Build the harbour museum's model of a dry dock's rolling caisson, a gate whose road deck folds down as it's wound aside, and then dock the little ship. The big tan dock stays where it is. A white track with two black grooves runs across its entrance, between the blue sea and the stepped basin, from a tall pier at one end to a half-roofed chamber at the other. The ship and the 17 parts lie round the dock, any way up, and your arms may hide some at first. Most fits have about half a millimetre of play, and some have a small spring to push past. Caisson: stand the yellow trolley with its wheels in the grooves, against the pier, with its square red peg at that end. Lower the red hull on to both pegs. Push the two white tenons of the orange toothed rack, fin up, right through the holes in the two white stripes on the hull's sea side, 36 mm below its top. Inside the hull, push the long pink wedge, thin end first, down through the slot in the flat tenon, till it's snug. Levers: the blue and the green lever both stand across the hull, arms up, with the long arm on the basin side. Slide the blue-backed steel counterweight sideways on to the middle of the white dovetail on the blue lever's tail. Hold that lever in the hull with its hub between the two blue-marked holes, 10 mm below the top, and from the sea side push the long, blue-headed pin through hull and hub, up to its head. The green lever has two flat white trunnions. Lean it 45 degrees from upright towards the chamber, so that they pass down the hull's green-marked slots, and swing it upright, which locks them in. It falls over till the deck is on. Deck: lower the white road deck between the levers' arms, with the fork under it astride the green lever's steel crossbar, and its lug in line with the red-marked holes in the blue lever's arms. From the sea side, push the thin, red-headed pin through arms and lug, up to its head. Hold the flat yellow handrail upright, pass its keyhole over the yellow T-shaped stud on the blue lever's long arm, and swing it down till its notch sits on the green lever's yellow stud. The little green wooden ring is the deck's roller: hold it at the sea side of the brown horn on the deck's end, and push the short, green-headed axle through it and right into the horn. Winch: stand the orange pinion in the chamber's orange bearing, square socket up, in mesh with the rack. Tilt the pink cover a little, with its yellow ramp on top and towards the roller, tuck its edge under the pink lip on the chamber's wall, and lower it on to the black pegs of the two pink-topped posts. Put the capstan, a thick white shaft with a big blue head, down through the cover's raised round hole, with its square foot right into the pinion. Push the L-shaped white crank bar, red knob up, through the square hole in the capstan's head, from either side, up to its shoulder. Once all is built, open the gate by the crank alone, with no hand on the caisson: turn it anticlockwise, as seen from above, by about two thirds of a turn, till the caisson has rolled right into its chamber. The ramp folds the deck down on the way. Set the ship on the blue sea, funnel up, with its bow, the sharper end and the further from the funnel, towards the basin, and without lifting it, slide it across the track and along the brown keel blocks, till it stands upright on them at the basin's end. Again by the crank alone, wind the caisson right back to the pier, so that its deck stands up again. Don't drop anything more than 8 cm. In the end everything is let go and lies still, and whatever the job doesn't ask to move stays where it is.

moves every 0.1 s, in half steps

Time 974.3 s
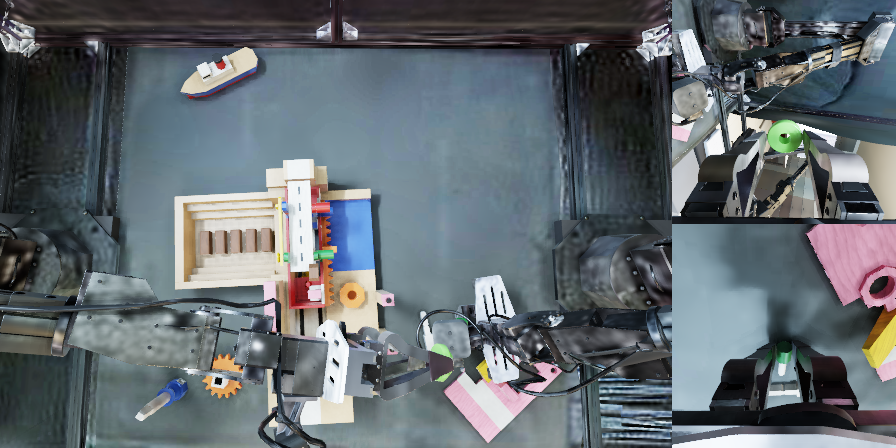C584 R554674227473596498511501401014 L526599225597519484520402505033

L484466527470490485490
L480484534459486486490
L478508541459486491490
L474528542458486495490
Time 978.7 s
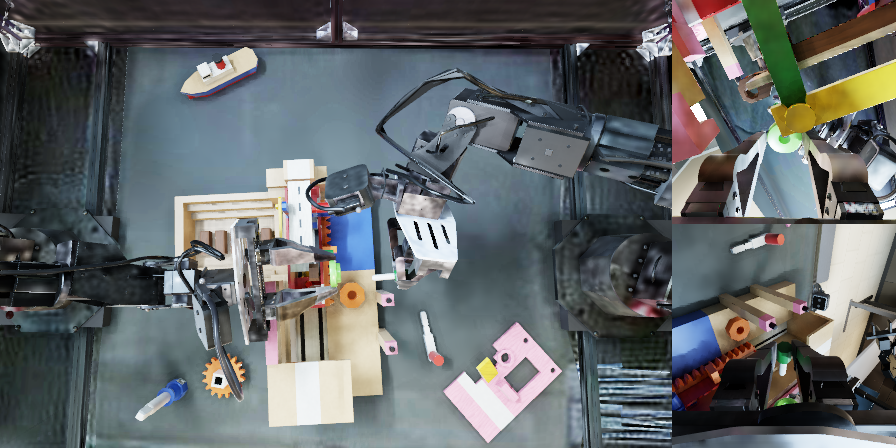C584 R521626246481571433499431427013 L501623248600500505496464593033

R484482510496500512490
R484480508496500512490
R487480504497498509490
R488480502499498509490
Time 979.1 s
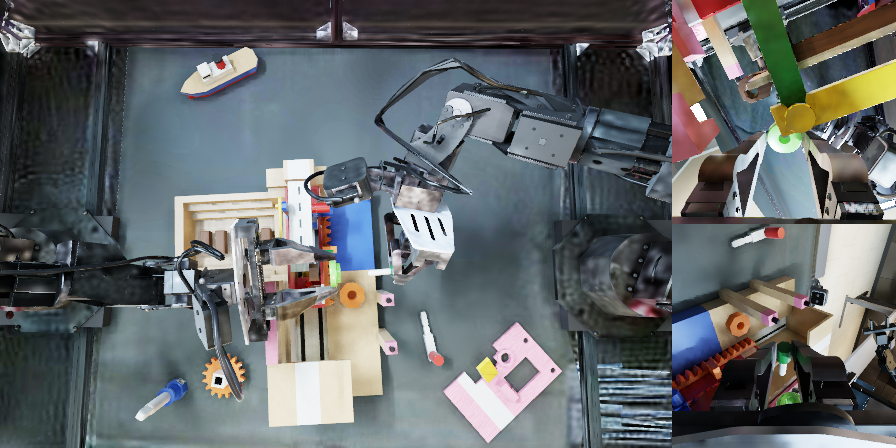C584 R520626248478569431500430429013 L501623248600500505496464593033

R490478501501498508490
R492480501501498508490
R492480501501498508490
R492480501501498508490
R492480501501498508490
R494480500501498508490
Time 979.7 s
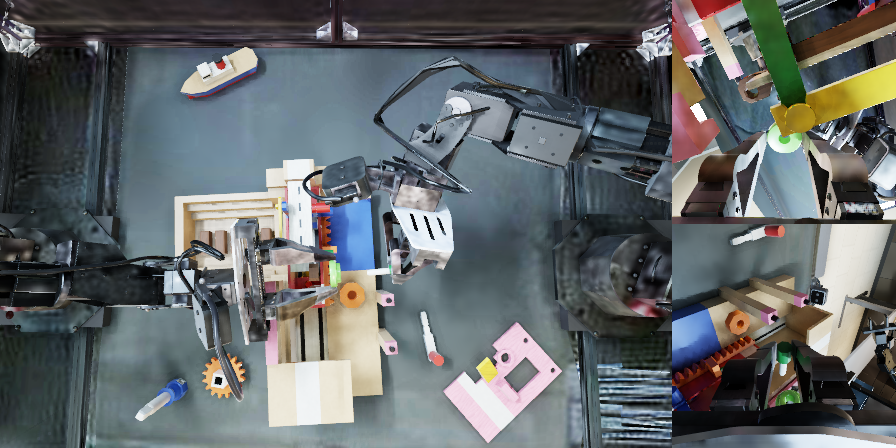C584 R519626248478569431501430429013 L501623248600500505496464593033

R494482500500498506490
R494482500500498506490
R494484500500500506490
R496486499
R496486499
R496486499
R496486499
R496486499
R496486499
R496486499
R496486499
R496486499
R496486499
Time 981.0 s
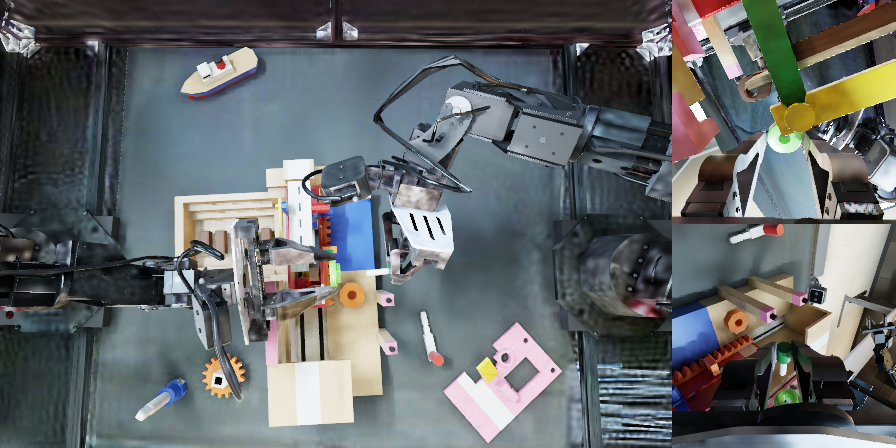C584 R519625248478569431501429429013 L501623248600500505496464593033

R496488499
R498488501
R500490500
R500490500
R500490500
R498490501
R500490500
R499490498
R499490498
R500490500
R500490500
R498494501
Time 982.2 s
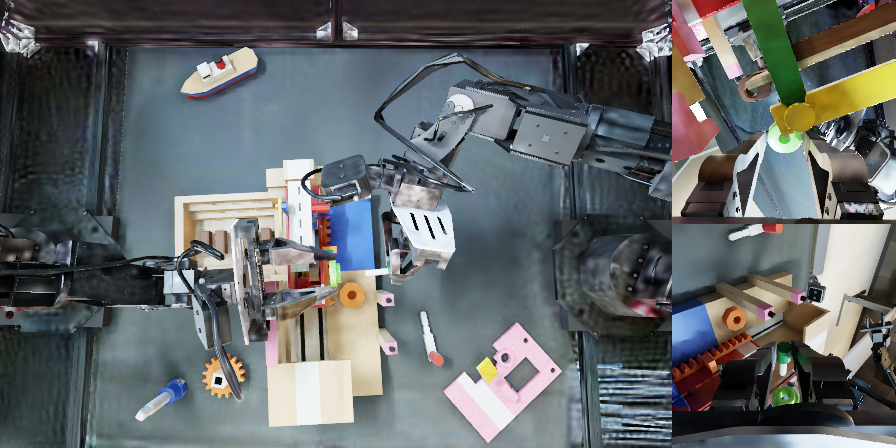C584 R519624248477569431503429429013 L501623248600500505496464593033

R500496500
R500496500
R500496500
R500496500
R500496500
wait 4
R494500500499502503490
R490500501499504504490
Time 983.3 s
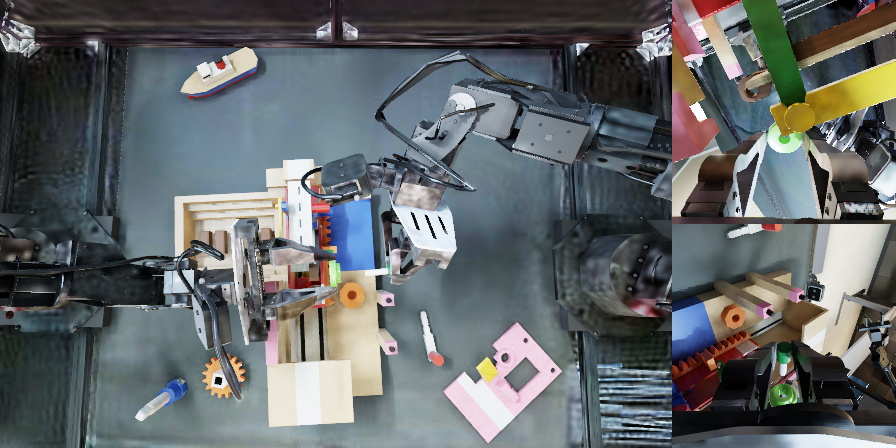C584 R518624248476568431503429429013 L501623248600500505496464593033

R487500500500506506490
R487500500500506506490
R491504497500506506490
R493506498499506504490
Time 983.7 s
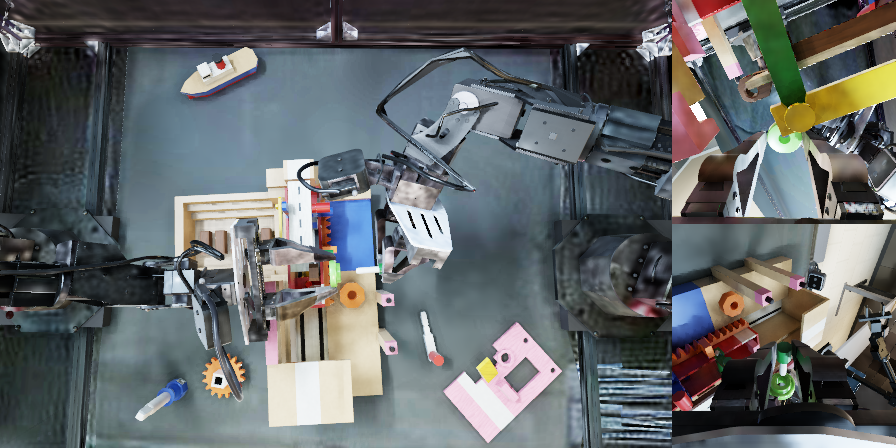C584 R515623249470567432505430429013 L501623248600500505496464593033

R492508496497506505490
R494510496497506505490
R498510494499506503490
R499510496
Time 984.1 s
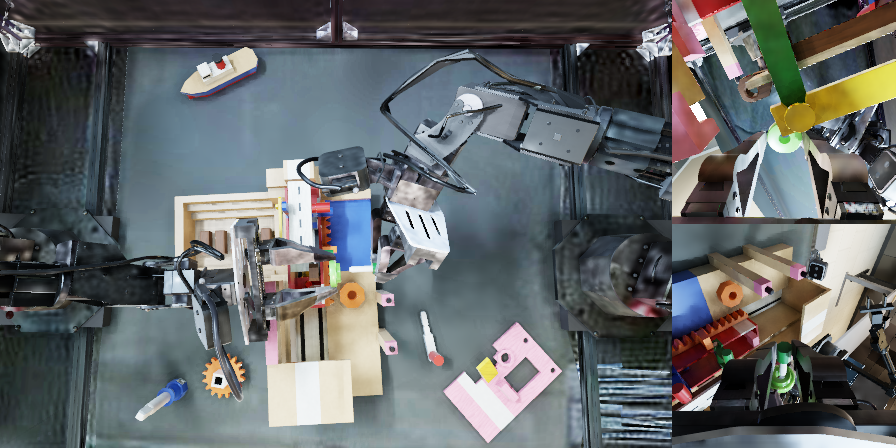C584 R513622249465566433505430429013 L501623248600500505496464593033

R501510496497502499490
R503512495
R504512494
R504514494
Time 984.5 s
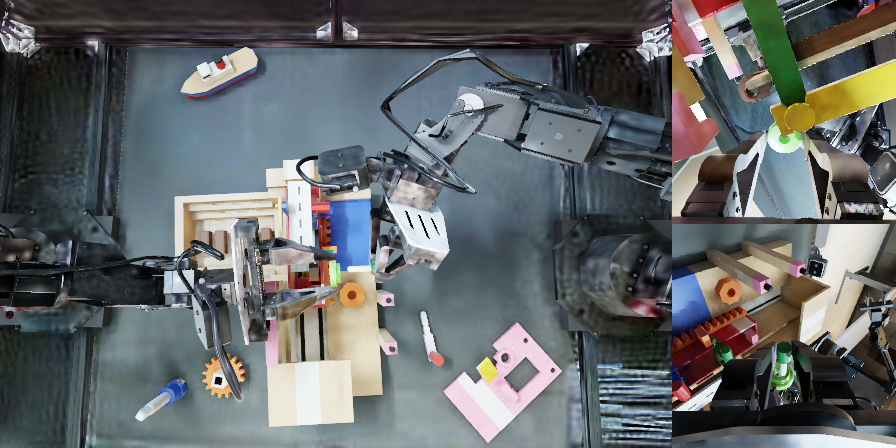C584 R513622249463565433506430429013 L501623248600500505496464593033

R505514496
R505514496
R506514494
R505514496
R505514496
R507514496
R507514496
R507514496
R506514494
R507514496
R503510497
R501508497
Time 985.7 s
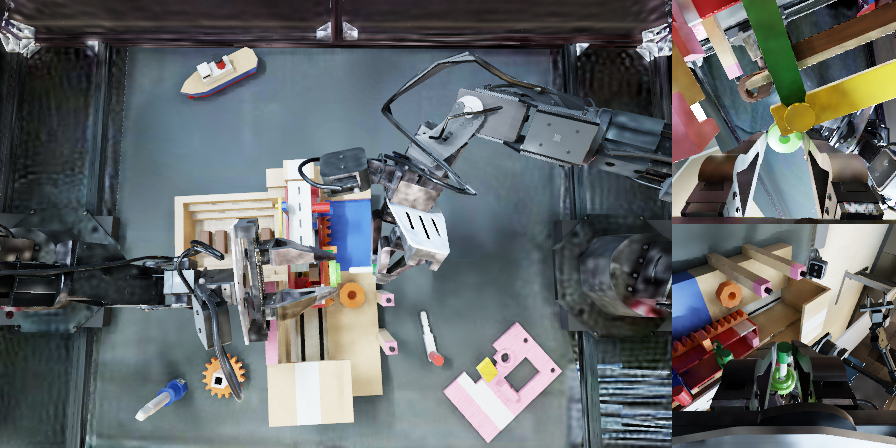C584 R513623248464565433505430429013 L501623248600500505496464593033

R501506497
R501506497
R501506497
R499506498
R499506498
R502504499
R502504499
R500506500
R499504498
R499504498
R499504498
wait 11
R497500499501502502490
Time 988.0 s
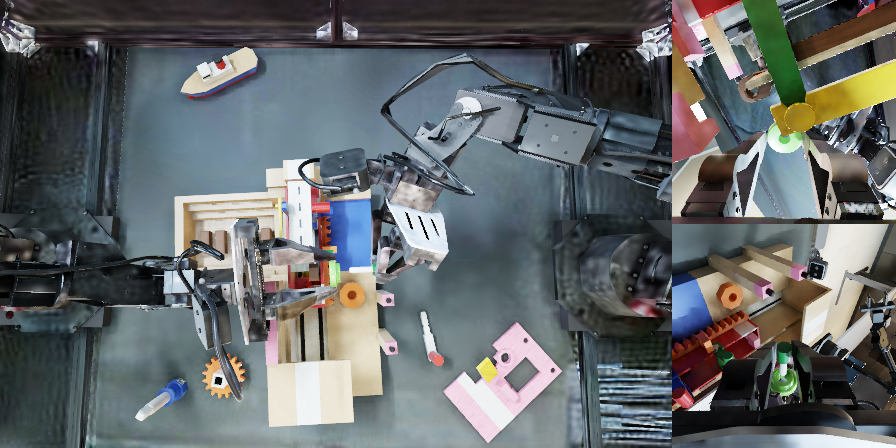C584 R513624248464565433504430429013 L501623248600500505496464593033

R494500500
R493500498
R492498496
R492498496
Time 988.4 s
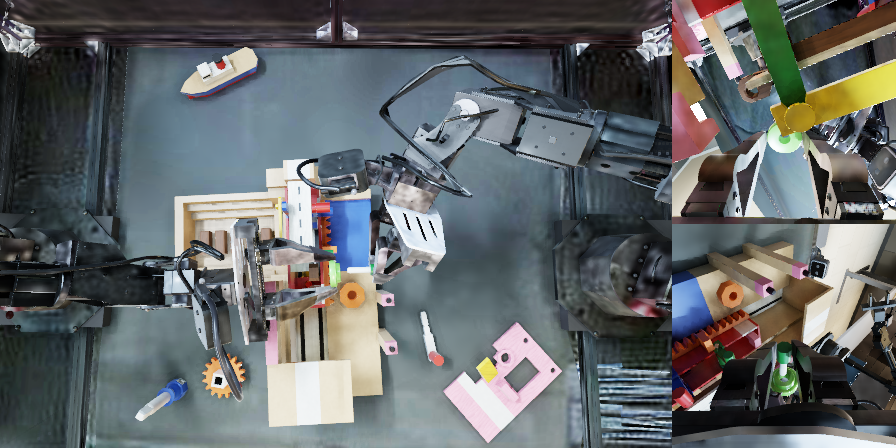C584 R513624248464565433504430429013 L501623248600500505496464593033

R495498497
R496494499
R494494502
R494494502
R494494502
R494494502
R496494499
R494494500
R496494499
R494494500
R496494499
R496494499
R496494499
R494492500
R494492500
R496494501
R496494501
R496494501
R496494501
R496494501
R496494501
R498496501
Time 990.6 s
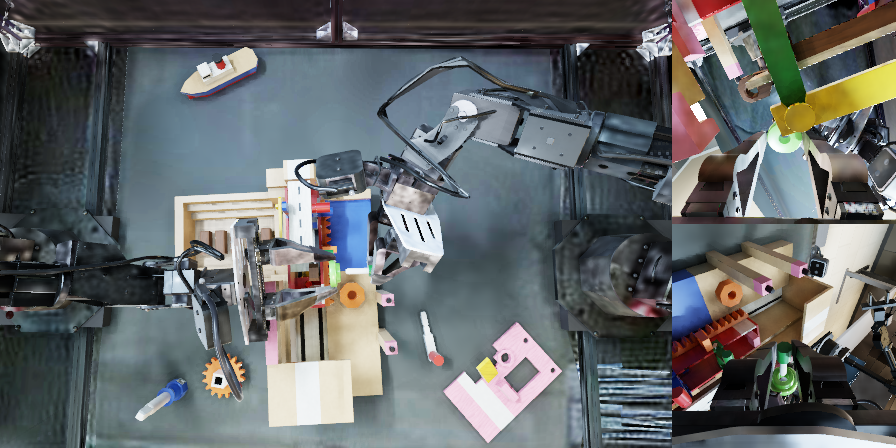C584 R512624248463565433504430429013 L501623248600500505496464593033

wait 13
R498500501
hold
R496500501
R496502501
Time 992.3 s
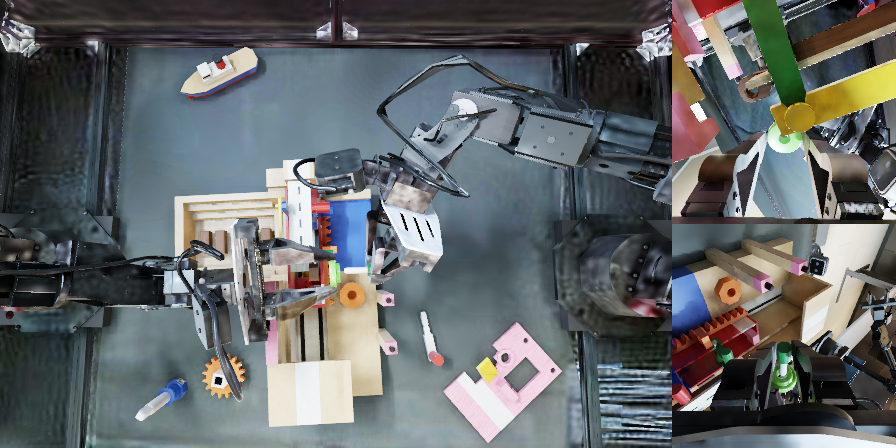C584 R512623248463565434505430429013 L501623248600500505496464593033

R497504499
R497504497
R497502497
R497502497
R496504499
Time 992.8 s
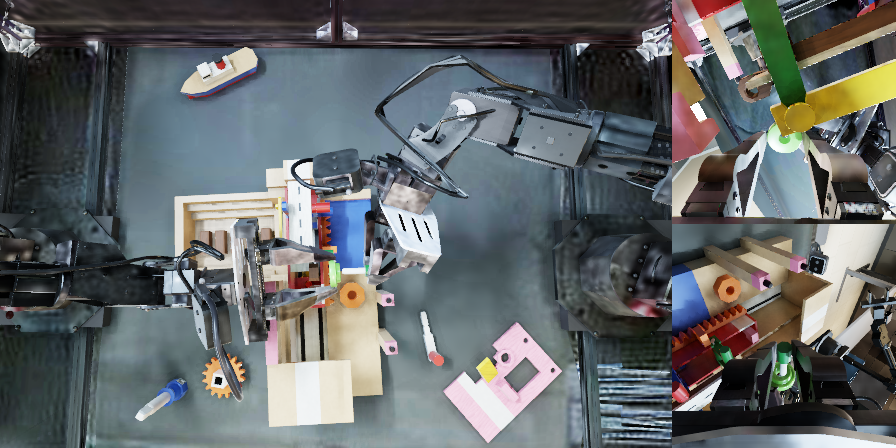C584 R511623248463565434505430429013 L501623248600500505496464593033

R496504501
R497506499
R499506498
R497504499
R500504500
hold
R499504498
R500506500
R499504498
R499504498
R499504498
R499504498
R499504498
R499504498
R499504498
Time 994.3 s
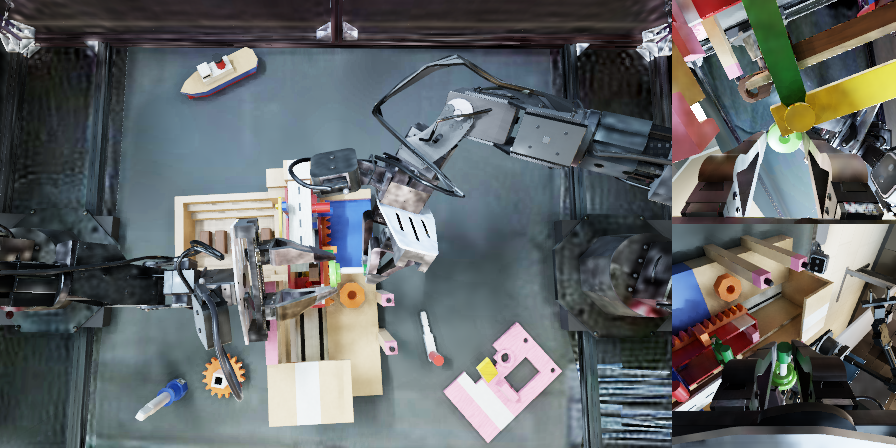C584 R511623248463565434504430429013 L501623248600500505496464593033

R500504500
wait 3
R499500498
R497502499
R496502499
R496502499
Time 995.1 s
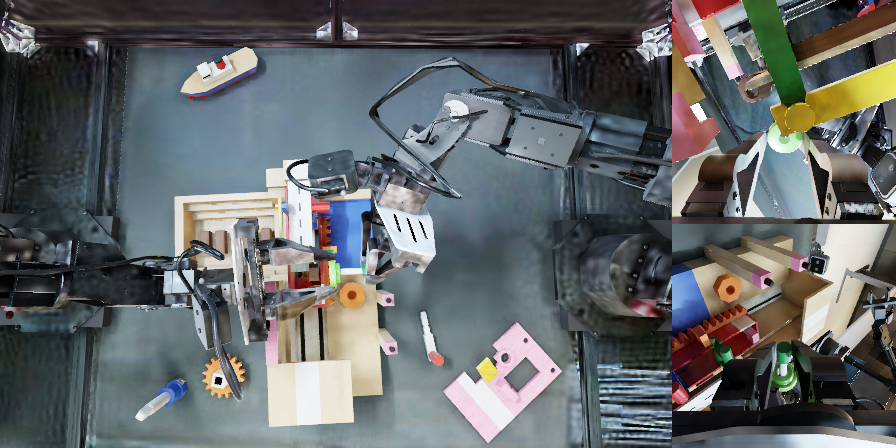C584 R510624248463565433504430429013 L501623248600500505496464593033

R496502501
R496500499
R496500499
R496500501
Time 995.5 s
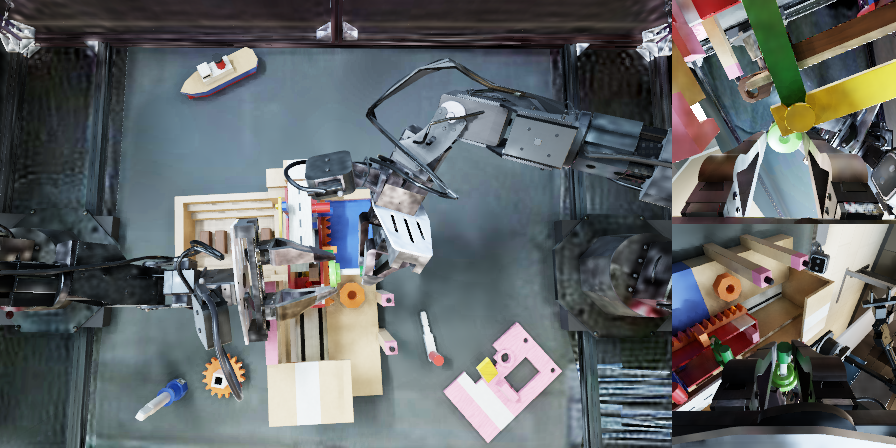C584 R510624248463565433504430429013 L501623248600500505496464593033

hold
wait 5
R498498501
R494500500
R491500499
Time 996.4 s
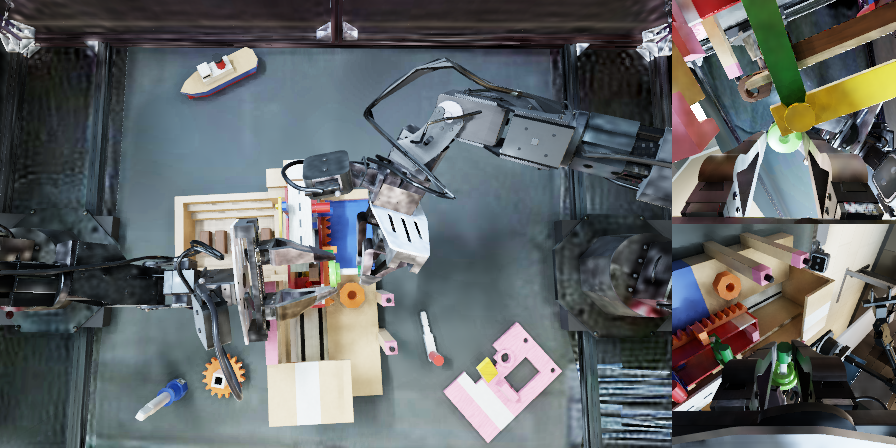C584 R509624248463565433504430429013 L501623248600500505496464593033

R491500499
R494500502
hold
hold
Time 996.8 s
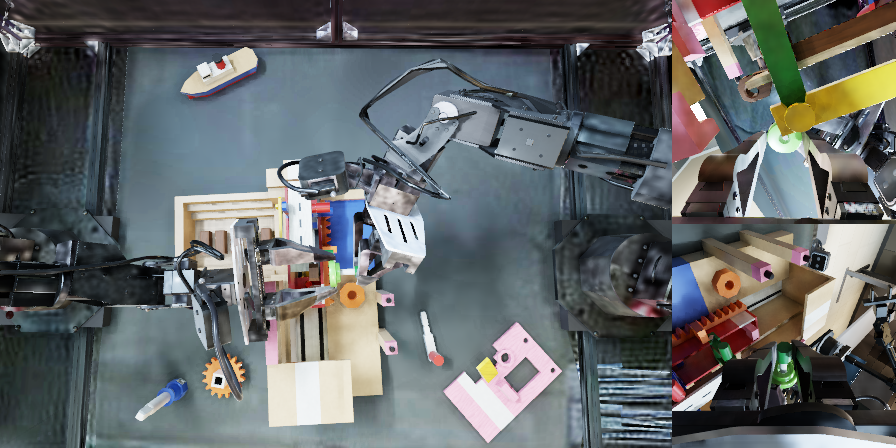C584 R508624248463565433504430429013 L501623248600500505496464593033

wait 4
R498500501
R496500499
R494500500
R494500500
R494500500
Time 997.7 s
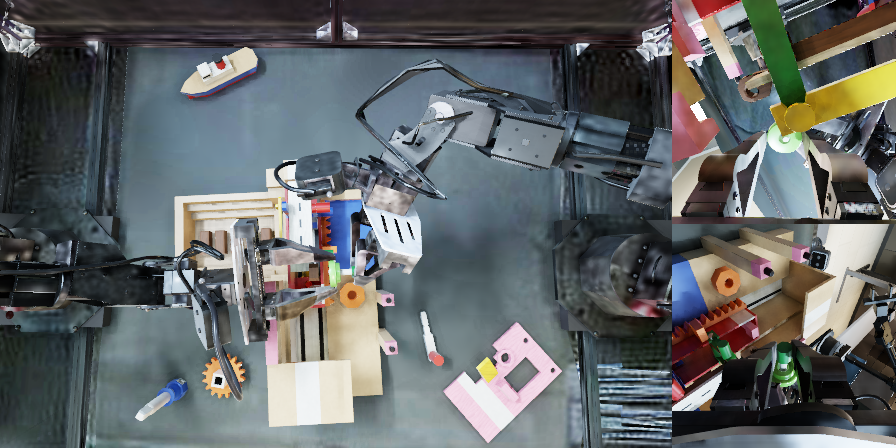C584 R507624248463565433504430429013 L501623248600500505496464593033

R494500500
R492500501
R492498501
R494498502
